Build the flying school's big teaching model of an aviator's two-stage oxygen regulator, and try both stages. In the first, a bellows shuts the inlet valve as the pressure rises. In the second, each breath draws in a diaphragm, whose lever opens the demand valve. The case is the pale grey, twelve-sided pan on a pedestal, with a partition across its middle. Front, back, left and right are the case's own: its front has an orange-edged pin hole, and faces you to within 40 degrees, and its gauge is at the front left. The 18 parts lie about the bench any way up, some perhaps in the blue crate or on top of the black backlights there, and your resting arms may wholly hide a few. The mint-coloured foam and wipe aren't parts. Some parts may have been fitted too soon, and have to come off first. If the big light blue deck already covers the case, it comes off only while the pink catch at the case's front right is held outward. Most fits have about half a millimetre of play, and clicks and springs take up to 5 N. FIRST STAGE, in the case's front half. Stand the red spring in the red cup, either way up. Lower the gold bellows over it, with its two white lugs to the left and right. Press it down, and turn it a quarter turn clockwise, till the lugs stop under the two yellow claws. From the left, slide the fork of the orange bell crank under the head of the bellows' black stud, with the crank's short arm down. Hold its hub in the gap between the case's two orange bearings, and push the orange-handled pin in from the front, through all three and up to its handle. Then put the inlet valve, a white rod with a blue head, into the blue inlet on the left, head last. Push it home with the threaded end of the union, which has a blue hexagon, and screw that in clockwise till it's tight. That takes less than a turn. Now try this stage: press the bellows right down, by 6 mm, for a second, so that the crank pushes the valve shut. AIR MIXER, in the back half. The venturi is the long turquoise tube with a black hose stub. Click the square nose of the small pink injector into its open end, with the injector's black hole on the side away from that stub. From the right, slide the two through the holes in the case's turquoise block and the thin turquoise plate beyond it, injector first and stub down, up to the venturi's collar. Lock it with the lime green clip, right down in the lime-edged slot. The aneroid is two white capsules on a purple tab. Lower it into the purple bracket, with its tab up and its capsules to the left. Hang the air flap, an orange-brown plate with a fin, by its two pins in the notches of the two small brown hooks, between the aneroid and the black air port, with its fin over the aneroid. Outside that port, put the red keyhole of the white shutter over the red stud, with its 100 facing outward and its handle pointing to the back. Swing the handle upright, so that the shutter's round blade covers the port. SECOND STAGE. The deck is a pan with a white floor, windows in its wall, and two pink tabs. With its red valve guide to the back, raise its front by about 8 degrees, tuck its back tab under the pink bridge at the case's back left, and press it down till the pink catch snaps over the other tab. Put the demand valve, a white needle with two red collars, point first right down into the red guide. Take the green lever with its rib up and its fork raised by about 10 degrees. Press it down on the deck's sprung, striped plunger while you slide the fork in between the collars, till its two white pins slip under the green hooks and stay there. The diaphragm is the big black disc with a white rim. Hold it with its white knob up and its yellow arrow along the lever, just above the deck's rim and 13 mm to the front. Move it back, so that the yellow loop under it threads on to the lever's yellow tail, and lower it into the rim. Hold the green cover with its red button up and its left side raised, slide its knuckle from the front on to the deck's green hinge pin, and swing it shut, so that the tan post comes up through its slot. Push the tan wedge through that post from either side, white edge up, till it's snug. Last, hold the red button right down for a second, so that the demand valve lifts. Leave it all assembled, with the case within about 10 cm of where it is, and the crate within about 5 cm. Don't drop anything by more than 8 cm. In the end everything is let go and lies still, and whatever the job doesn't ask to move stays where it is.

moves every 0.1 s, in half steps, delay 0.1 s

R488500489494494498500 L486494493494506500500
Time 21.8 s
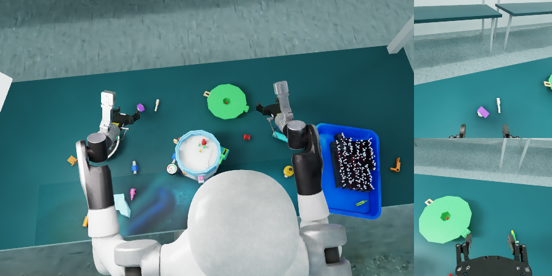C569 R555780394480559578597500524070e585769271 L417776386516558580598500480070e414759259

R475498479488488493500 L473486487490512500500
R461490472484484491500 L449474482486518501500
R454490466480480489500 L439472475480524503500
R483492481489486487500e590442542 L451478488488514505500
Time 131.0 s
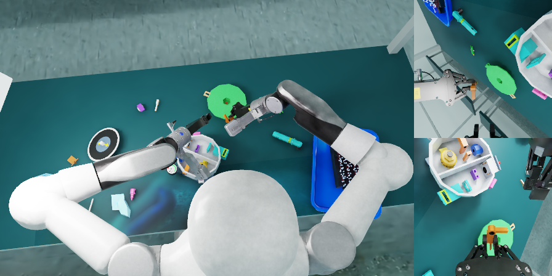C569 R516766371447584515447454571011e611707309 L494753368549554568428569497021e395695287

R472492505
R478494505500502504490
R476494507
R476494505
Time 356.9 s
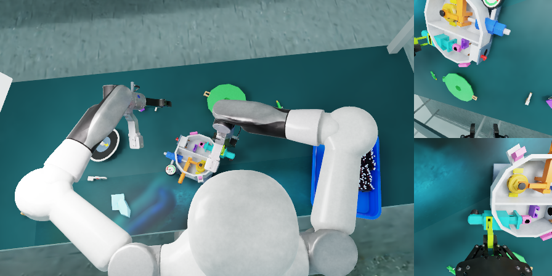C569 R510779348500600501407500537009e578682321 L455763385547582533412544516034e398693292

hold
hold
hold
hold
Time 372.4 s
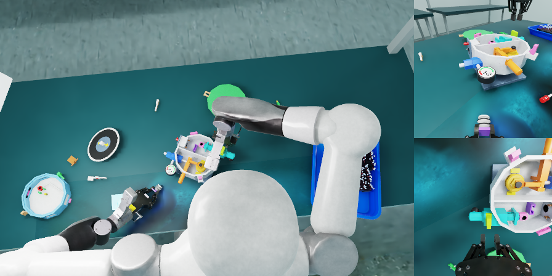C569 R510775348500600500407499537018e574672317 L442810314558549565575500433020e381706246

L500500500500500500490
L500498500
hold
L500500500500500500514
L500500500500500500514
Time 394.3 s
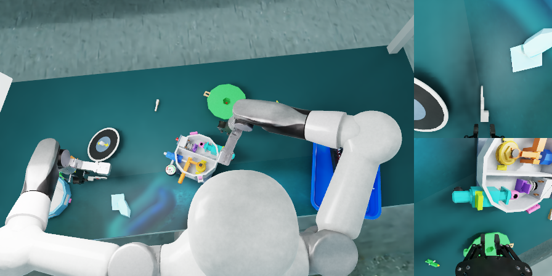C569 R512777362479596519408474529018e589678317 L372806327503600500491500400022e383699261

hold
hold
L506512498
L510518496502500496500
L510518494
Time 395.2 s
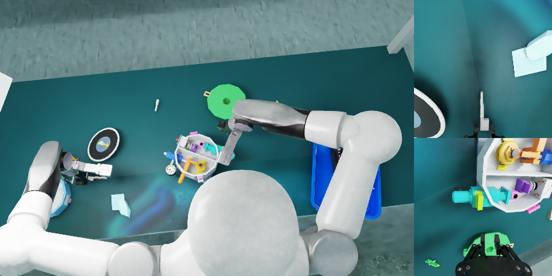C569 R512777362479596519408474529018e589678317 L373810327505600501491502400022e383700262

L500516498
L502512498e500512498
L502506498500500498478e498510496
L500502496500500498478
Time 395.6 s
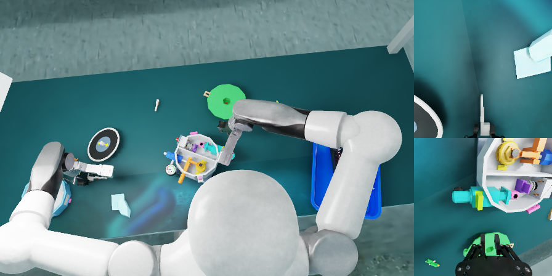C569 R512777362479596519408474529018e589678317 L374812327505600501491502400019e383701263

L498500498500500500485
L498500498500500500485
L498500498500500500485
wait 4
L500476500
L500454500
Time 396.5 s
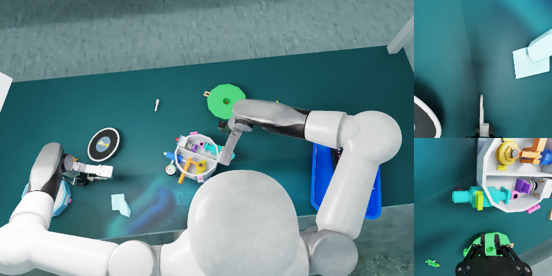C569 R512777362479596519408474529018e589678317 L373812326506600501491501400016e383701262

L513436513502508500490
L527430521502516500490
L545442532502526500490
L552456536502532500490
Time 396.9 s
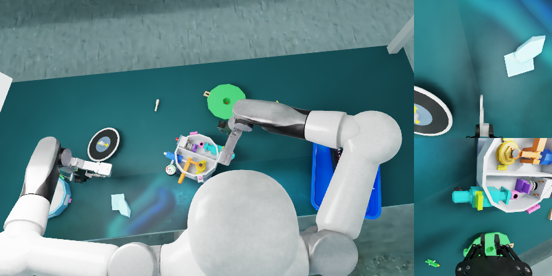C569 R512777362479596519408474529018e589678317 L377800328505600500483501402016e382699258

L539474526502522500490
L539476526502524500490
L549472528500532500490
L539476526502524500490
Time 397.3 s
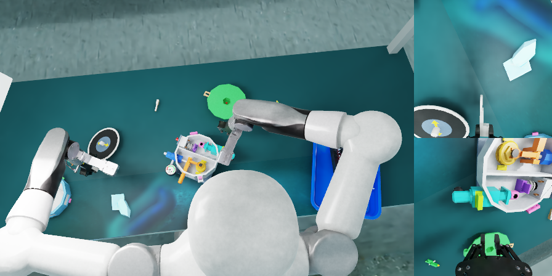C569 R512777362479596519408474529018e589678317 L386794333505600500464502407016e383698261

L539480524502524500490
L551478528500532500490
L539482524500522502490
L537486524502524502490
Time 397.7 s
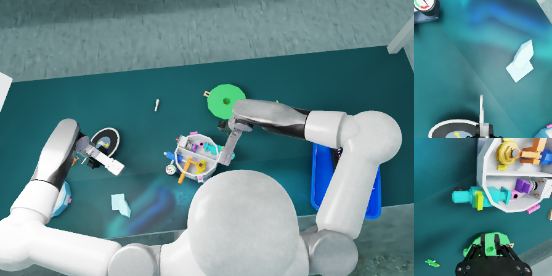C569 R512777362479596519408474529018e589678317 L394790338505600499446502416016e384696266

L551486530502534500490
L564484539502538500490
L562486537502538502490
L562492537502538500490e526478553
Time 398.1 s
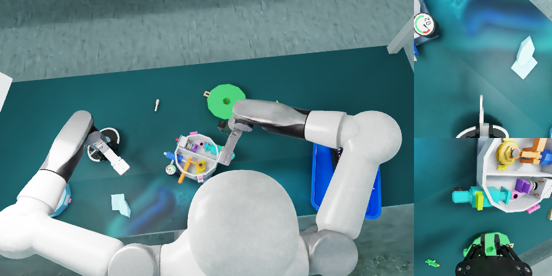C569 R512777362479596519408474529018e589678317 L404788344504600499428502431016e387694273

L564494537500540500490e529478555
L556496537500538504490
L560498537502538502490
L562500535502538500490
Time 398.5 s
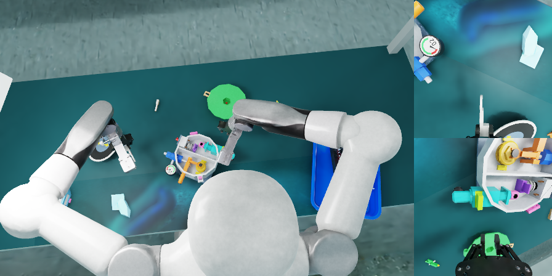C569 R512777362479596519408474529018e589678317 L417787351503600499411502454016e393692283

L562500535500538500490
L560502535500538502490
L562502535502538502490
L564500535500538500490
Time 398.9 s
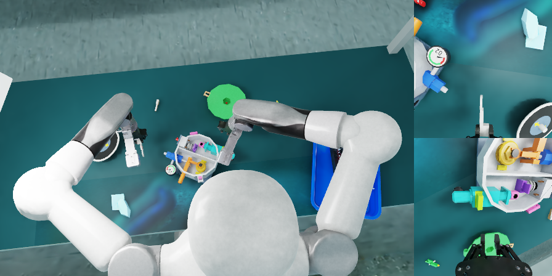C569 R512777362479596519408474529018e589678317 L429787358501600499402501481016e400692293

L564500535500538500490
L564502535502538500490
L565502533500538500490
L565502533500536500490
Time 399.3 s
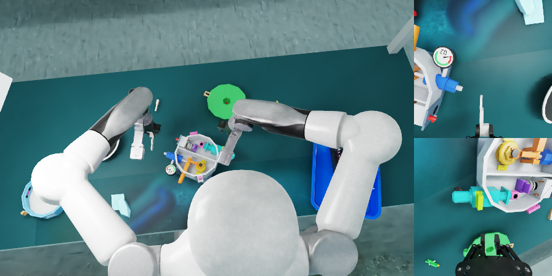C569 R512777362479596519408474529018e589678317 L441787366500600499400500509016e408694301

L565502533500534500490
L541502518500520498490
L538506510500514498490
L536510508500514500490e533488518
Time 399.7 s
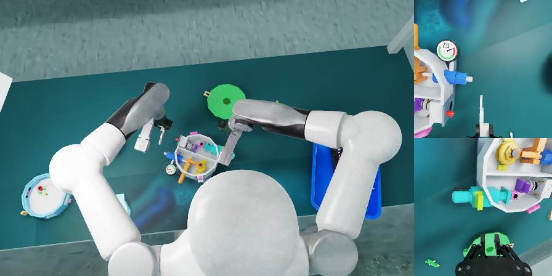C569 R512777362479596519408474529018e589678317 L451787371500600499404501529016e416696307

L538510506500514502490
L526506507502510502490
L522508499
L520506495e522478509
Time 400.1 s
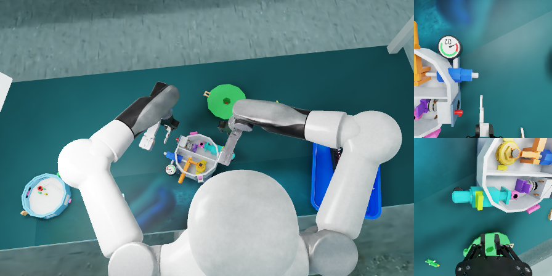C569 R512777362479596519408474529018e589678317 L457789372500600500407500537016e421695310

L518506495e524470509
L510502498
L514504495
L514506495
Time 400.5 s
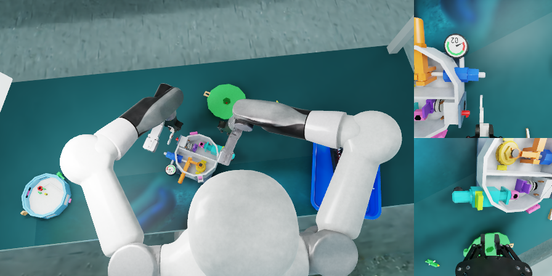C569 R512777362479596519408474529018e589678317 L460790371500600500407500537016e424692311

L512504497e520482505
L506502496e516482505
hold
hold
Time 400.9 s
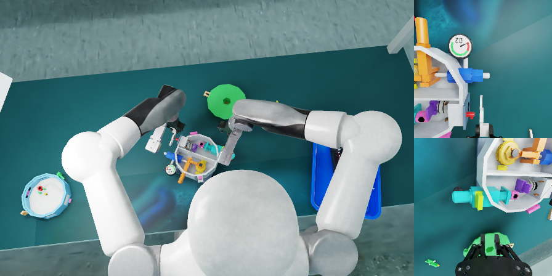C569 R512777362479596519408474529018e589678317 L462791370500600500407500537016e426689311

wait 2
L488504507504504506490
L473508517507510512490
L459512524511514519490
L451516528513516523490
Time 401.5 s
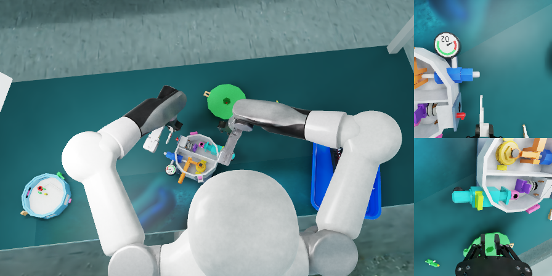C569 R512777362479596519408474529018e589678317 L457791373493600504409492542016e427690311

L445516529515518525490
L444518531517518525490
L443518529515518525490
L439518529515518527490
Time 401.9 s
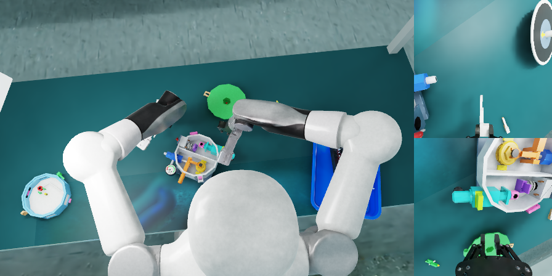C569 R512777362479596519408474529018e589678317 L445794381476595519419470551016e427691311

L441518529515518527490
L443518527515518525490
L467514516509510514490e486524497
L471518511505508512490e484532495
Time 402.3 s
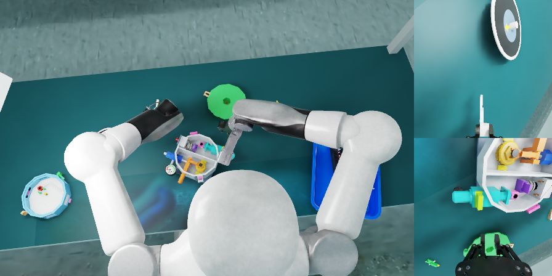C569 R512777362479596519408474529018e589678317 L434797387463587533433450555016e427693312

L471522515507508512490
L471522513508508510490
L478514509506506508490
L486516503
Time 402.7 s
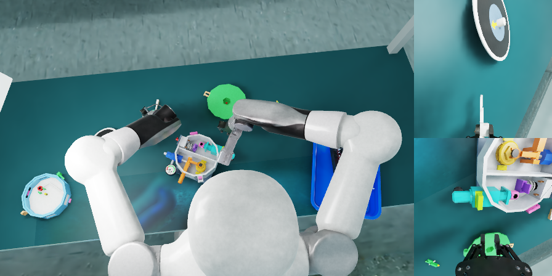C569 R512777362479596519408474529018e589678317 L428800390458581540441442556016e425698311

L494520502e492530496
L498520500e492532496
L498520496
L498516500
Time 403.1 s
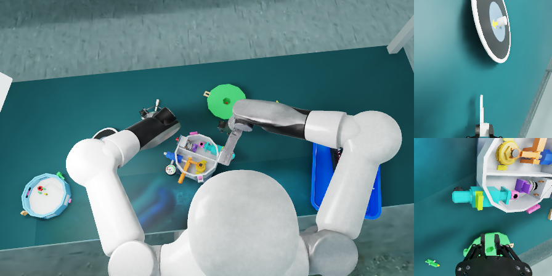C569 R512777362479596519408474529018e589678317 L427803391457581541442441556016e424702311

L500516502500500500490
L502516500
L500510498
L500504500
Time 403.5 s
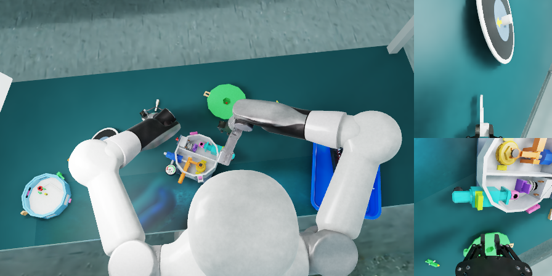C569 R512777362479596519408474529018e589678317 L427806391457581541442441556016e425704311

hold
hold
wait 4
L500506500502502500490
L500512500504504498490
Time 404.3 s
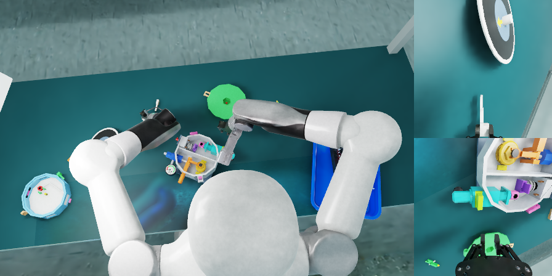C569 R512777362479596519408474529018e589678317 L427806391457580541442441556016e425704311

L498514498
L496514498
L498514500504502498490
L500510500e484518491
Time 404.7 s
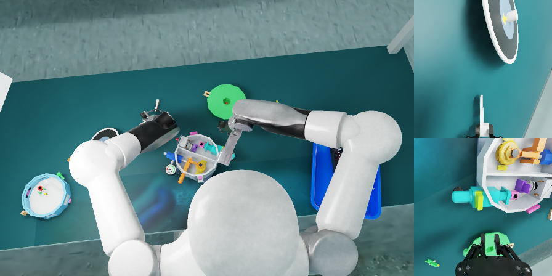C569 R512777362479596519408474529018e589678317 L427809391459580544443440556016e424706311

L496510496e488520493
L500514496
L498512500
L500510502
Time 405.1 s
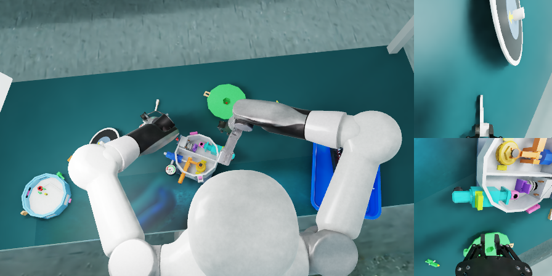C569 R512777362479596519408474529018e589678317 L427811391459580545443440556016e423709310

L500500500
L500500500
hold
hold
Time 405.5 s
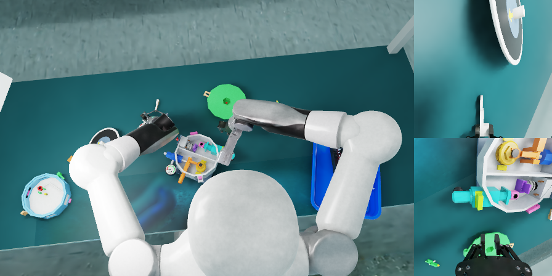C569 R512777362479596519408474529018e589678317 L426811391460580545443440556016e423709310

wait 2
L500500500502500502514
L500500500502500502514
L502502498500500500512
hold
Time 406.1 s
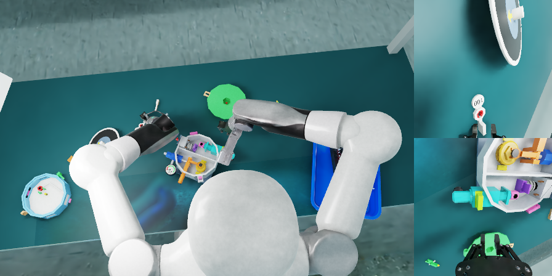C569 R512777362479596519408474529018e589678317 L426811391459579545443439555026e423709310

hold
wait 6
L508484490
L517468483
L515444485500500498500
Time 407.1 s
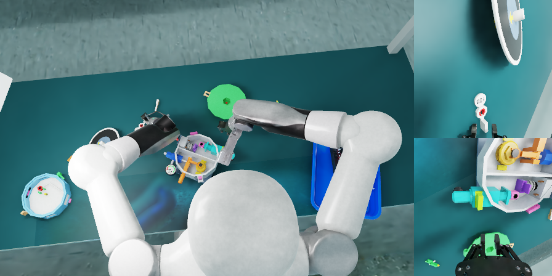C569 R512777362479596519408474529018e589678317 L428810390459579545443439556029e422708309

L511432484498500496500
L490446490493502484493
L474468491487504473493
L456478490485502471495
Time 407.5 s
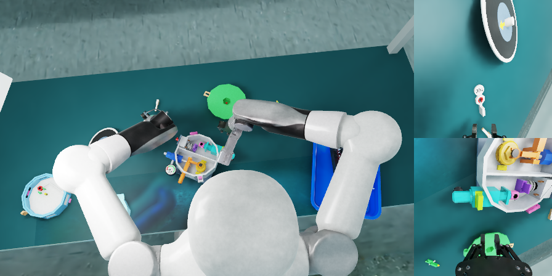C569 R512777362479596519408474529018e589678317 L430800386468585542439448560025e415700306

L459482488483502469500
L456484490483502471500
L456484490485500471500
L458488490485500471500e473506479
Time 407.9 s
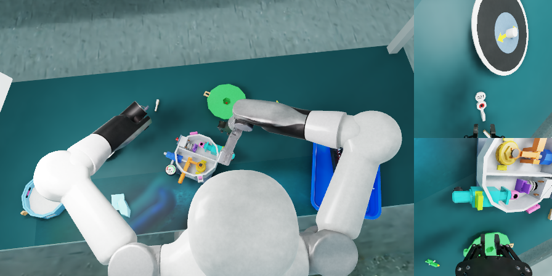C569 R512777362479596519408474529018e589678317 L424798383491595530431472567023e408694301

L456490490483502471500e479518483
L464508490485502471500
L468520495489500477500
L478520493491500488500
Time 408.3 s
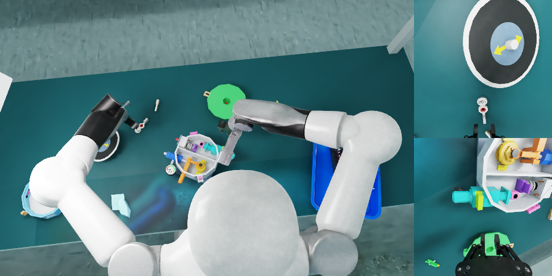C569 R512777362479596519408474529018e589678317 L418797381513597519430495571023e405696299

L488518497
L496518502
L498520498e498522498
L498516500e498520498
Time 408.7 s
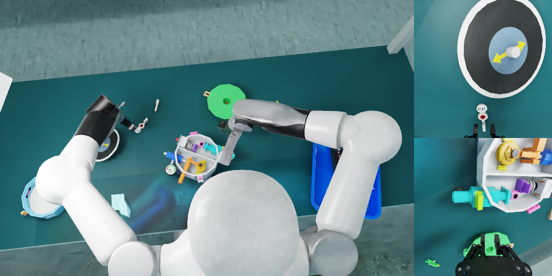C569 R512777362479596519408474529018e589678317 L416801381516597517430499571023e407700300

L500516500
L498514500
L500512500
L498506502
